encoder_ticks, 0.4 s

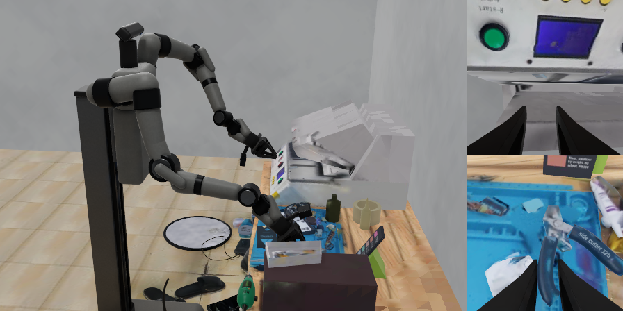R joints -9 9 4 -76 3 37 -12, 608 -266 45, 72 6 -70, 7 -100 -1, 19. L joints -65 53 -103 -99 -86 25 -38, 485 225 174, 82 9 -57, -12 99 0, 28. Camera 562 -1744 889, -11 93 -34, 99 12 0
1944,2154,2099,1180,2085,2467,1914,19,1303,2646,874,922,1064,2331,1615,28

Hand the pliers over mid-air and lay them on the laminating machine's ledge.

1959,2168,2095,1129,2098,2501,1919,0,1295,2648,867,914,1061,2325,1620,40
